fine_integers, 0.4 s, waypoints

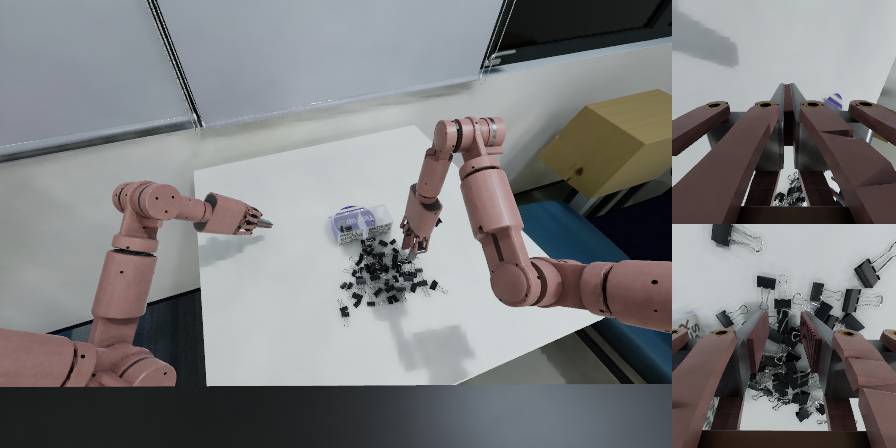R 497 -185 54, 0 0 -100, -97 -24 0, 27. L 570 187 77, 48 -46 -74, 53 -52 67, 0. Base. Camera 59 0 658, 66 0 -75, 0 -100 -1
49650,-18452,5356,-24757,19318,30,2733,56977,18719,7709,22524,9492,3657,0,0,0,0

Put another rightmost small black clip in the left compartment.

50223,-19809,3195,-24672,19411,-199,2750,56981,18761,7717,22523,9517,3657,0,4,9,0
